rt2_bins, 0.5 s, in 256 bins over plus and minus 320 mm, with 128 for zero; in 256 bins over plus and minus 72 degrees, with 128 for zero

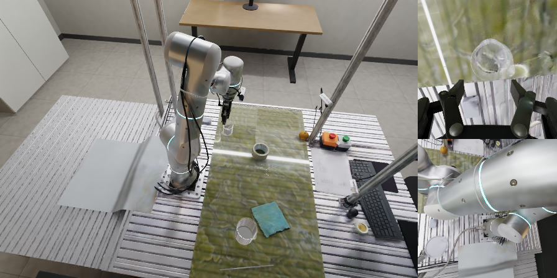R 188 397 109, -4 0 -100, -12 -99 0, 67. Camera 233 -563 1150, -10 60 -79, 99 15 0

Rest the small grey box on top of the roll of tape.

0 86 148 112 128 124 132 44
